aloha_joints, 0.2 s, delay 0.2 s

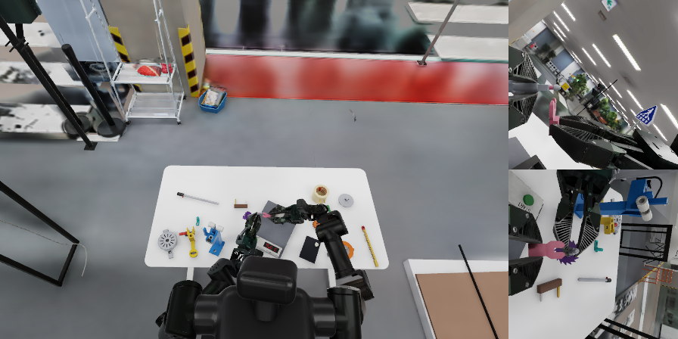R joints -22 -25 19 -87 -3 8 73, 477 -48 136, 10 90 -43, 99 -6 10, 15. L joints 3 19 -38 -98 -31 0 27, 480 15 144, 94 -33 12, -17 -74 -66, 11. Camera -109 45 1399, 56 -1 -83, 2 -100 2
[0.056, 0.336, -0.666, -1.714, -0.543, 0.001, 0.467, 0.11, -0.388, -0.440, 0.324, -1.526, -0.047, 0.135, 1.266, 0.16]

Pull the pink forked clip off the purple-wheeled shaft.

[0.103, 0.400, -0.633, -1.998, -0.582, 0.305, 0.220, 0.00, -0.356, -0.521, 0.276, -1.589, -0.068, 0.182, 1.305, 0.00]
